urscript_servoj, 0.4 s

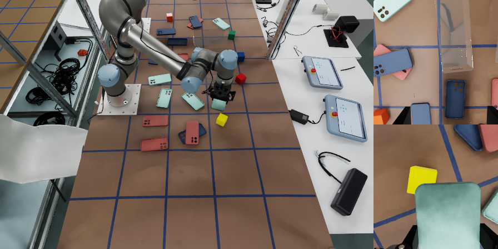R joints 66 -71 96 -117 -87 85, 606 -488 135, 1 5 -100, -94 33 0, 73. L joints -92 -89 -94 -87 92 -2, 480 229 314, -1 3 -100, 0 -100 -3, 88. Camera 431 -1136 1006, -1 50 -87, 100 -1 -1
servoj([1.1450, -1.2317, 1.6792, -2.0375, -1.5215, 1.4884]) # right
rq_move(43) # right
servoj([-1.6108, -1.5533, -1.6467, -1.5172, 1.6013, -0.0434]) # left
rq_move(1) # left

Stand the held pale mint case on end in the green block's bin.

servoj([1.3444, -1.3868, 1.8095, -2.0109, -1.4111, 1.5610]) # right
rq_move(110) # right
servoj([-1.6438, -1.6928, -1.4635, -1.7269, 1.4821, -0.5556]) # left
